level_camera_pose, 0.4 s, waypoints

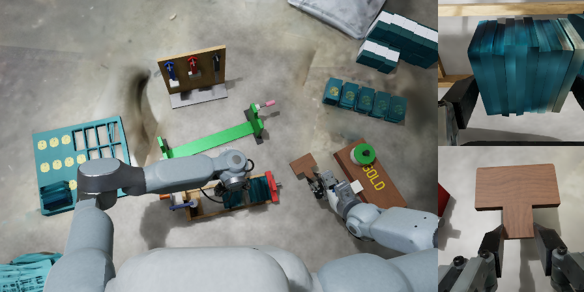R 334 1247 181, -29 79 55, 88 0 47, 30. L 49 1252 119, 4 98 -17, 98 -1 22, 80. Camera 1329, 0 97 23, 100 0 0
R584812295471579555588500547030 L512813280504598483598499522080

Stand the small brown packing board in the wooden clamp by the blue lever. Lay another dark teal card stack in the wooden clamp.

R584812295471579555588500547000 L514816280504598483598500521040
